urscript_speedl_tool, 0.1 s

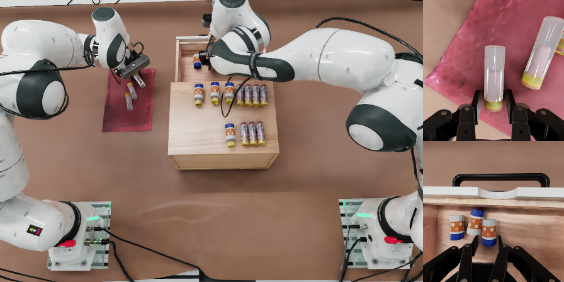R -9 907 598, -13 98 12, 99 13 5, 45. L -353 1033 645, 0 100 -1, -79 -1 -61, 35. Camera 1046, -3 95 32, 100 3 0

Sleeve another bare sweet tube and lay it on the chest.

speedl(in_tool([0.000, 0.000, 0.000, 0.00, 0.00, 0.00]), a=5) # right
rq_move(124) # right
speedl(in_tool([0.000, 0.000, 0.000, 0.00, 0.00, 0.00]), a=5) # left
rq_move(154) # left
